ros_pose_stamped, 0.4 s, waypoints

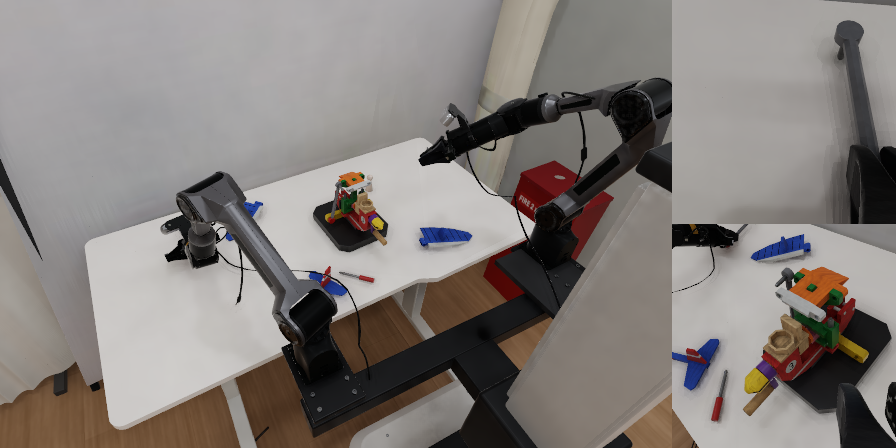R 279 -137 265, 47 66 -59, 72 -67 -19, 19. L 512 464 19, 83 12 -55, 14 -99 0, 9. Camera -392 449 840, 66 -33 -68, -45 -89 0
right_pose: {position: {x: 0.2788, y: -0.1374, z: 0.2645}, orientation: {x: -0.834, y: -0.314, z: -0.375, w: 0.256}}
right_gripper: {position: 0.0186}
left_pose: {position: {x: 0.5118, y: 0.4642, z: 0.0194}, orientation: {x: -0.877, y: -0.064, z: -0.475, w: 0.033}}
left_gripper: {position: 0.0086}

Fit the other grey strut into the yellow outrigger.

right_pose: {position: {x: 0.2101, y: -0.0298, z: 0.3572}, orientation: {x: -0.697, y: -0.488, z: -0.384, w: 0.358}}
right_gripper: {position: 0.0182}
left_pose: {position: {x: 0.5195, y: 0.3636, z: 0.1269}, orientation: {x: -0.840, y: 0.135, z: -0.524, w: 0.036}}
left_gripper: {position: 0.0000}
